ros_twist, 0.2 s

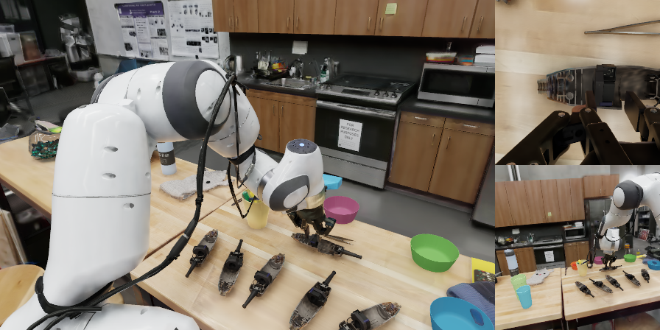R 639 -37 58, 31 -1 -95, -2 -100 0, 35. Camera -125 -305 676, 76 48 -43, 52 -85 -4

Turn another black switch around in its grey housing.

twist: {linear: {x: 0.005, y: 0.001, z: -0.023}, angular: {x: 0.01, y: -0.01, z: 0.00}}
gripper: {position: 0.034}
